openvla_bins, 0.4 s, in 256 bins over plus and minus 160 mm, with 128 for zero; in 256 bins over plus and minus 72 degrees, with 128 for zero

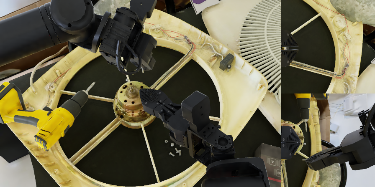R 11 4 810, -63 -44 64, 75 -55 36, 0. L 8 -78 857, 13 18 97, 90 38 -19, 6. Camera 848, 1 -48 -88

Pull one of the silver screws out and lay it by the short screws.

128 128 128 128 128 128 0 130 118 127 128 128 128 0
